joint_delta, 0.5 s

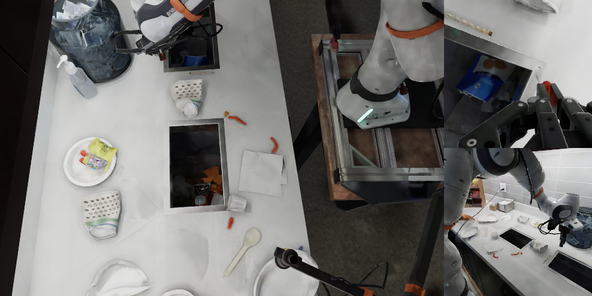R joints 6 31 -20 -109 17 139 41, 619 -137 62, 1 1 -100, 91 42 1, 10. Camera 431 499 904, 0 -36 -93, -100 0 0

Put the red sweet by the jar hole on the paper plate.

R501505498511488488512491
